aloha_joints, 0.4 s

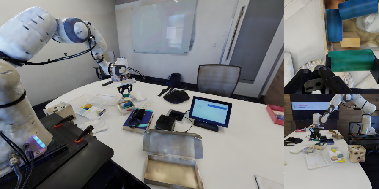R joints 2 54 0 -90 0 145 -55, 692 22 136, 2 -1 -100, -82 58 -2, 57. Camera -49 -613 633, 76 47 -46, 51 -86 -2
[0.033, 0.935, -0.003, -1.566, 0.003, 2.528, -0.956, 0.65]

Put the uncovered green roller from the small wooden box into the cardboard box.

[0.030, 0.892, 0.003, -1.593, 0.006, 2.485, -0.961, 0.19]
